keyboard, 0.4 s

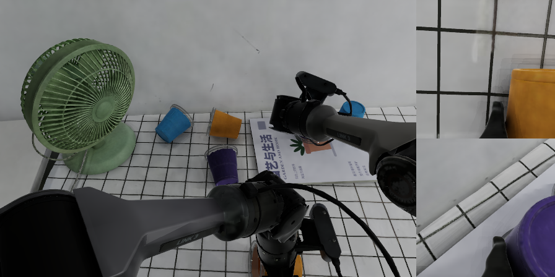R 239 525 529, 49 65 58, 77 -1 -63, 59. L 108 553 190, 17 99 0, 2 0 -100, 59. Camera 584, -2 74 67, 100 3 0

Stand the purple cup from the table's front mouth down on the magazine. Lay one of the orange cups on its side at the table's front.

R> d1 x17 L> w1 x18
